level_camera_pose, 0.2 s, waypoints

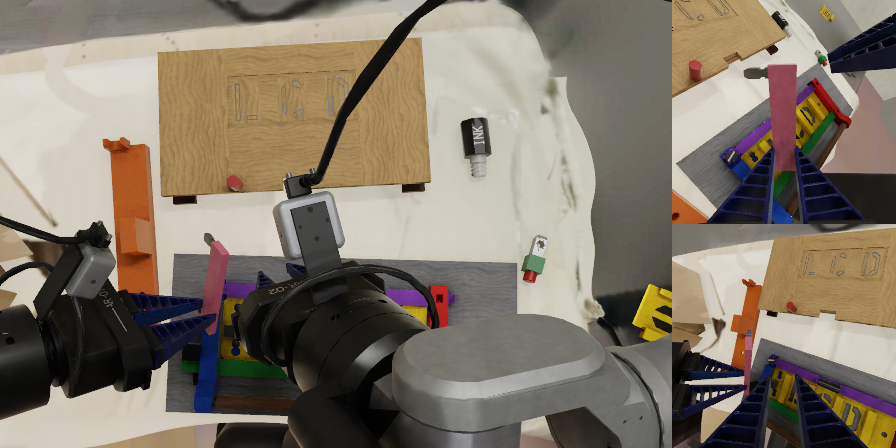R -40 564 8, -41 82 39, 90 31 29, 26. L -120 620 -29, 79 57 24, 58 -54 -61, 21. Camera 749, 3 100 10, 100 -3 0
R490641252459582539590531529026 L470655243579557524558446439021

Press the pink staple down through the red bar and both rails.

L474656246584547527554435447000
